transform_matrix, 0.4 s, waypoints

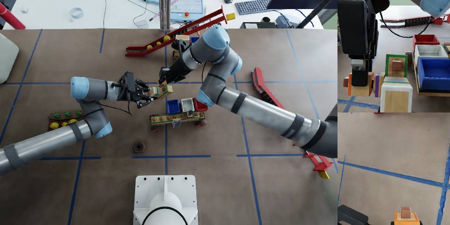R 537 4 110, -3 59 -81, 17 -79 -59, 32. L 480 49 89, 16 -82 -55, -99 -14 -7, 32. Camera 184 -5 699, 32 -2 -95, -3 -100 1
right matrix: 0.986 0.166 -0.035 0.537 0.154 -0.792 0.591 0.004 0.071 -0.588 -0.806 0.110; gripper: 0.032
left matrix: 0.021 -0.987 0.159 0.480 -0.554 -0.144 -0.820 0.049 0.832 -0.071 -0.550 0.089; gripper: 0.032

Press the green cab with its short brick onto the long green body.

right matrix: 0.985 0.166 -0.037 0.533 0.155 -0.791 0.591 0.004 0.069 -0.588 -0.806 0.110; gripper: 0.000
left matrix: 0.021 -0.987 0.159 0.480 -0.554 -0.144 -0.820 0.050 0.832 -0.071 -0.550 0.089; gripper: 0.000
